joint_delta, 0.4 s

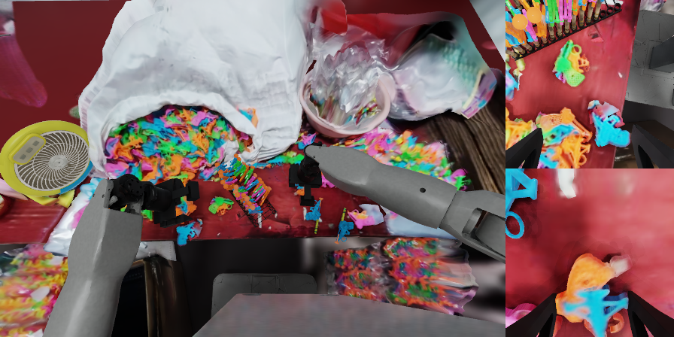R joints -38 -36 78 84 55 32 63, 470 -112 22, -3 1 -100, 6 100 1, 57. L joints -21 25 4 -118 -41 19 87, 348 248 172, 9 -43 -90, -98 -19 -1, 72. Torso joints -194. Base. Head 0 66. Camera 162 61 863, 40 0 -91, 0 -100 0

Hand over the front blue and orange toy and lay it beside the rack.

R501438416570281500522496 L511504489496632456460501 B500500500 E500500
